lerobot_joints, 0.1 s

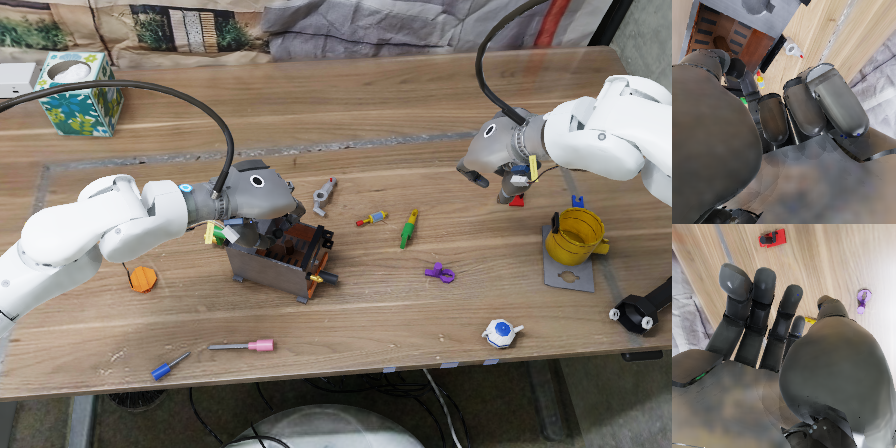R joints -32 -77 -23 -122 -31 18 55, 504 -275 208, -14 5 -99, 89 44 -10, 24, tips -73 146 234, -74 180 231, -92 134 186, -105 129 162, -107 127 139. L joints 26 54 47 -113 42 -17 -26, 492 49 135, 23 4 -97, 74 -65 15, 14, tips -68 149 217, -67 175 217, -36 153 135, -15 154 131, 1 157 123. Camera 23 -17 876, 55 -3 -84, -5 -100 0
{"right_j1.pos": -31.8, "right_j2.pos": -77.1, "right_j3.pos": -22.6, "right_j4.pos": -121.8, "right_j5.pos": -31.2, "right_j6.pos": 18.3, "right_j7.pos": 55.5, "right_grip.pos": 25, "right_thumb_x.pos": -73.2, "right_thumb_y.pos": 145.7, "right_thumb_z.pos": 234.1, "right_index_x.pos": -74.2, "right_index_y.pos": 180.1, "right_index_z.pos": 231.0, "right_middle_x.pos": -91.8, "right_middle_y.pos": 133.9, "right_middle_z.pos": 185.8, "right_ring_x.pos": -105.1, "right_ring_y.pos": 129.3, "right_ring_z.pos": 162.5, "right_little_x.pos": -107.3, "right_little_y.pos": 127.3, "right_little_z.pos": 138.9, "left_j1.pos": 25.6, "left_j2.pos": 54.3, "left_j3.pos": 46.5, "left_j4.pos": -113.4, "left_j5.pos": 41.6, "left_j6.pos": -17.1, "left_j7.pos": -25.9, "left_grip.pos": 15, "left_thumb_x.pos": -68.1, "left_thumb_y.pos": 148.7, "left_thumb_z.pos": 216.9, "left_index_x.pos": -67.3, "left_index_y.pos": 174.6, "left_index_z.pos": 217.5, "left_middle_x.pos": -35.6, "left_middle_y.pos": 153.0, "left_middle_z.pos": 135.0, "left_ring_x.pos": -15.1, "left_ring_y.pos": 153.5, "left_ring_z.pos": 130.7, "left_little_x.pos": 1.2, "left_little_y.pos": 157.3, "left_little_z.pos": 123.1}

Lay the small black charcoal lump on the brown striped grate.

{"right_j1.pos": -31.8, "right_j2.pos": -77.1, "right_j3.pos": -22.6, "right_j4.pos": -121.8, "right_j5.pos": -31.2, "right_j6.pos": 18.3, "right_j7.pos": 55.5, "right_grip.pos": 29, "right_thumb_x.pos": -73.4, "right_thumb_y.pos": 146.4, "right_thumb_z.pos": 233.8, "right_index_x.pos": -74.3, "right_index_y.pos": 179.3, "right_index_z.pos": 230.7, "right_middle_x.pos": -91.8, "right_middle_y.pos": 134.0, "right_middle_z.pos": 185.8, "right_ring_x.pos": -105.0, "right_ring_y.pos": 129.3, "right_ring_z.pos": 162.4, "right_little_x.pos": -107.3, "right_little_y.pos": 127.3, "right_little_z.pos": 139.0, "left_j1.pos": 24.7, "left_j2.pos": 53.8, "left_j3.pos": 47.1, "left_j4.pos": -111.6, "left_j5.pos": 42.4, "left_j6.pos": -18.6, "left_j7.pos": -25.1, "left_grip.pos": 0, "left_thumb_x.pos": -68.0, "left_thumb_y.pos": 148.7, "left_thumb_z.pos": 216.9, "left_index_x.pos": -67.3, "left_index_y.pos": 174.6, "left_index_z.pos": 217.5, "left_middle_x.pos": -35.6, "left_middle_y.pos": 153.1, "left_middle_z.pos": 134.9, "left_ring_x.pos": -15.1, "left_ring_y.pos": 153.5, "left_ring_z.pos": 130.7, "left_little_x.pos": 1.2, "left_little_y.pos": 157.2, "left_little_z.pos": 123.2}
